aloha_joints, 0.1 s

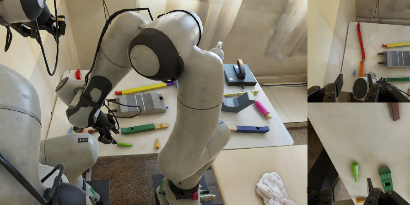R joints 32 12 21 -140 -20 122 -11, 245 46 66, -9 -48 -87, 98 -19 0, 51. L joints 10 -63 -4 -139 -5 101 2, 312 223 530, 42 4 -90, 9 -100 0, 48. Camera -317 -1 922, 66 -13 -74, -12 -99 7
[0.170, -1.094, -0.072, -2.428, -0.079, 1.766, 0.038, 0.54, 0.550, 0.216, 0.361, -2.448, -0.352, 2.132, -0.188, 0.58]

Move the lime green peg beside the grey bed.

[0.170, -1.094, -0.072, -2.428, -0.079, 1.766, 0.038, 0.54, 0.550, 0.219, 0.360, -2.452, -0.354, 2.139, -0.187, 0.58]
